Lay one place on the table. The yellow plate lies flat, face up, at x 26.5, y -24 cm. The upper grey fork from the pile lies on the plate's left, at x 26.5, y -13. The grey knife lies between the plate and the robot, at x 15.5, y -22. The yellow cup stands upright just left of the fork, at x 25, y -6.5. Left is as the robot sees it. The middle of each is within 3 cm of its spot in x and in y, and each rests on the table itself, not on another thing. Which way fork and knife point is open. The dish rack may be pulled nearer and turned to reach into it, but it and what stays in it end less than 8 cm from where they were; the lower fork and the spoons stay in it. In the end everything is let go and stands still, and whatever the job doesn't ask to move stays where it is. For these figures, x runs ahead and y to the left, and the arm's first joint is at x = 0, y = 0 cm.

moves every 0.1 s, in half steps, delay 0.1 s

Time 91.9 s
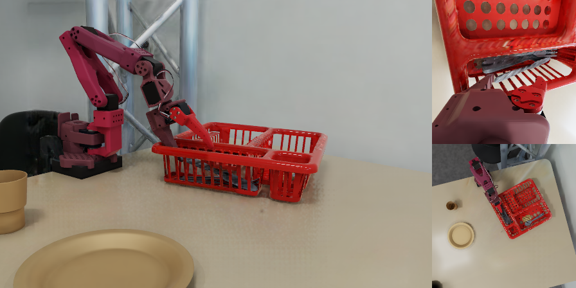C513 R490545404542590486415544529049

R511480494489498471471
R514484494489500468479
R512486492489500471478
R512486492490500472487
R510490495494500480488
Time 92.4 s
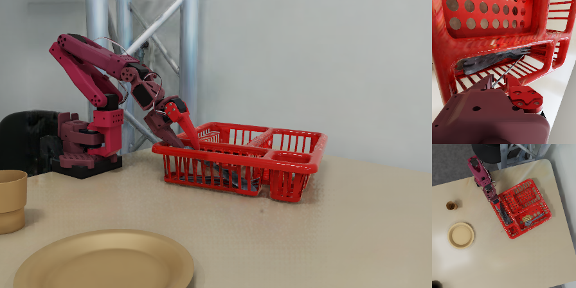C513 R494541403564574479430568523009

R506494497497500489495
R499484499497500492500
R492472500495500490500
R486446503494500486500
R482424505494500483500
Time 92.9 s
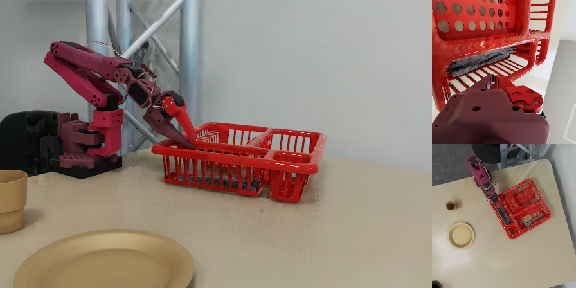C513 R494536403572565476438576520000

R489408503492500476500
R493404502492500473500
R496444502495500485500
R497482500
R497494500
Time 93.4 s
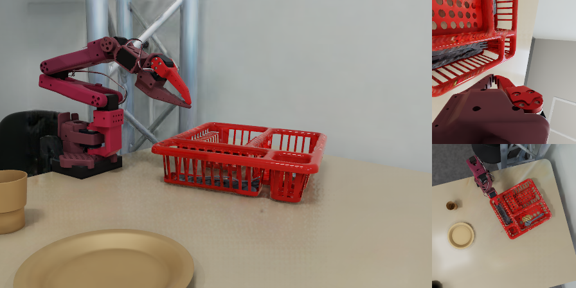C513 R492520403581553474450585516000

R497496500
R497496500
R497496500
R499496499
R500496500
hold
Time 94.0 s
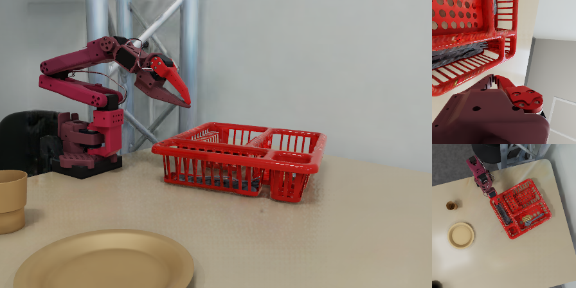C513 R492520404581553474450585516000

hold
hold
R498518509507496528529
R495538514514490556529
R495546517516488566540
R495546520516488566535
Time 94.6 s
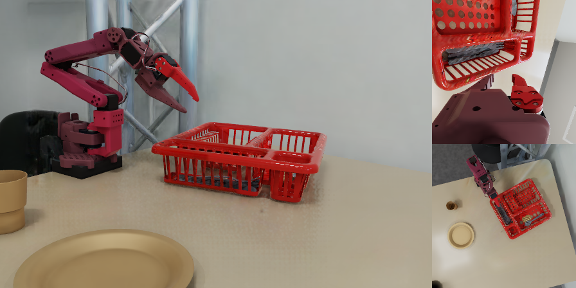C513 R490524405566572479430569519029

R494544519516488566540
R494544519516486566539
R494542519514486565540
R491544519514486567540
R495526512507490539526
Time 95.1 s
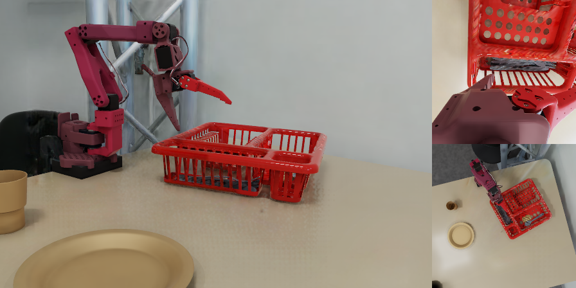C513 R488534409514599496402514516097

R500510506502496510512
hold
hold
hold
R497524503503498511500
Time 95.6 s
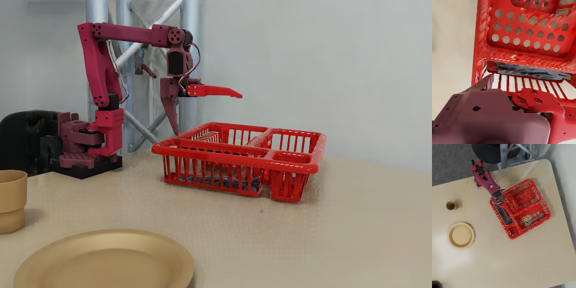C513 R488536410503600498401503513115

R497546503504500522500
R497556503504500525500
R497556503504500525500
R497552503504500517500
R499544501500500508500
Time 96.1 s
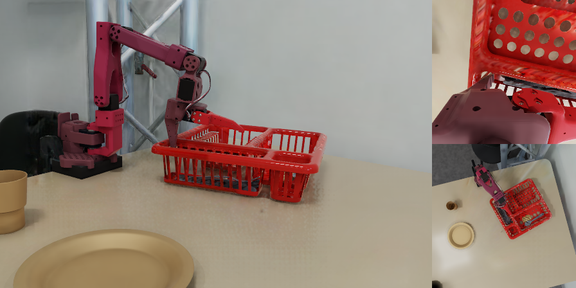C513 R487547411485599502402485512115

R497536500502500507500
R496530502502500507500
R497526503
R497524503499500501500
R493524505
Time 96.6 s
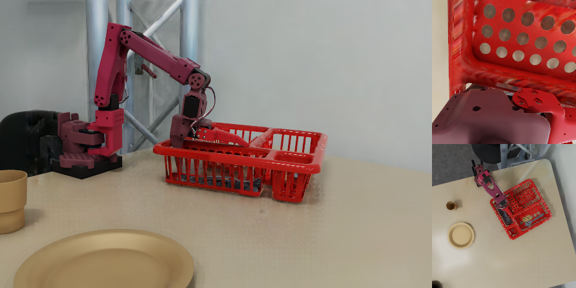C513 R489554410487599501402487512116

R486520506502500507500
R490516505500500503500
R494514503498500496500
R497512500498500493500
R493510502
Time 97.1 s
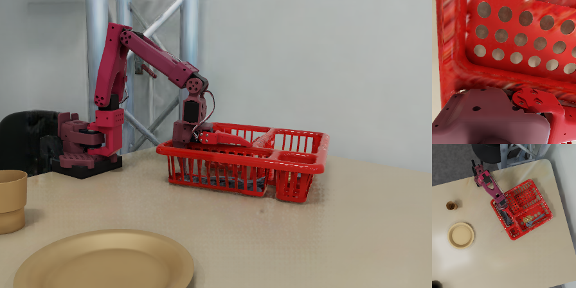C513 R492556410495600500401495512116

R490508502
R490506502
R490506502
R490506502
R489506503
R492506503
R493504502
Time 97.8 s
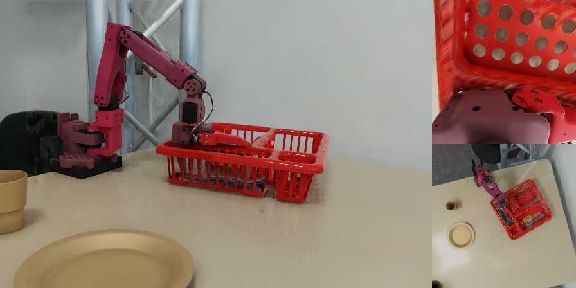C513 R492556410497600500401497512116

R493504502
R496504502
R496502502
R496502502
R497502500
hold
R497502500
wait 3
R510500498498500496500
R522498496498498490500
R521498498498498490500
R521498498498496487500
R524496498498496487500
R527496495497498486500
R527494495498498485500
R528490496496496483500
R527488497496496483500
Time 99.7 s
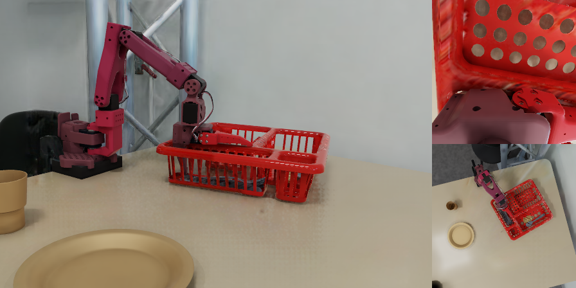C513 R493556410499600499401499511116

R525486496496496483500
R527480497496496483500
R530474497496496480500
R530470497496500478492
R531466496495502473492
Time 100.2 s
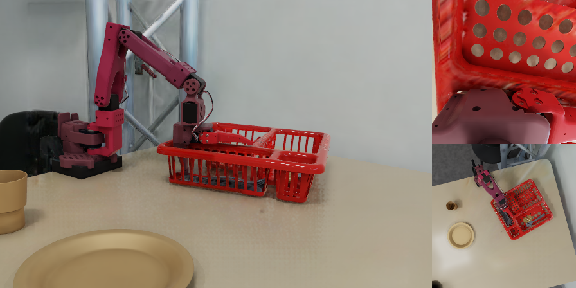C513 R493556410501600499401501511115

R532464494496508469484
R528466493496512472488
R527466495497514470478
R529464495497516468483
R528464493497514465473
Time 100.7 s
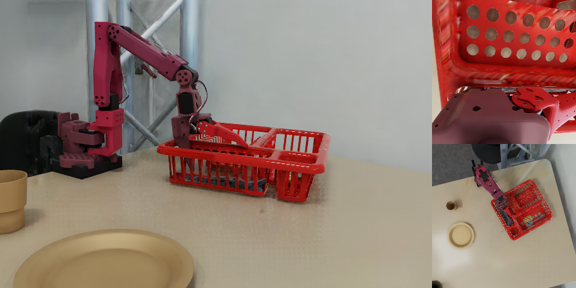C513 R496551409516599496403516519090

R525464493497514462480
R528462496495510455472
R529462495494506451481
R528464496493502458481
R527466497493498464489
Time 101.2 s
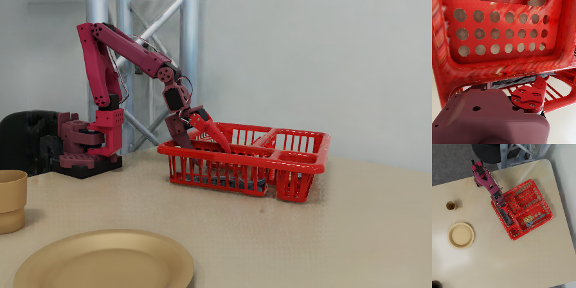C513 R498548409540591492413541527051

R525468496493496466486
R525468496493496466490
R530466497488494459476
R532466497488492454480
R531466496487494458478
